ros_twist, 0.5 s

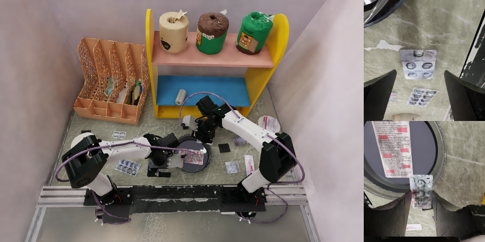R 241 -124 103, 6 33 -94, 99 -16 0, 35. L 131 103 25, -2 -14 -99, -100 6 1, 84. Camera -175 24 944, 52 -5 -85, -2 -100 4

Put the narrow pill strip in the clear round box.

right_twist: {linear: {x: 0.000, y: 0.000, z: -0.003}, angular: {x: -0.01, y: 0.01, z: 0.00}}
right_gripper: {position: 0.024}
left_twist: {linear: {x: 0.001, y: 0.000, z: -0.026}, angular: {x: 0.00, y: 0.00, z: 0.00}}
left_gripper: {position: 0.084}
